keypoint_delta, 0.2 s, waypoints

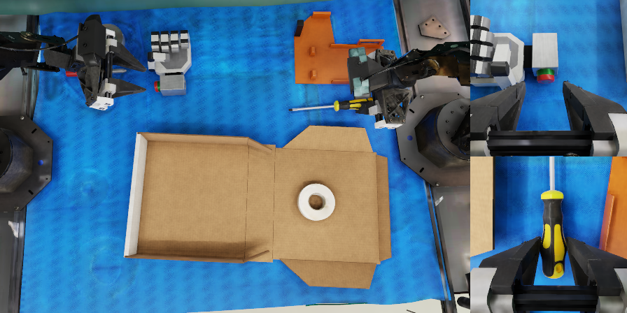R 272 748 274, -29 96 0, -6 -2 100, 25. L -200 711 315, 77 64 3, 4 0 -100, 36. Camera 771, 0 98 21, 100 0 0

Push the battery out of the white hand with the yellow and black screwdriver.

R505509499506501519509503469 L500500500500500504500500495
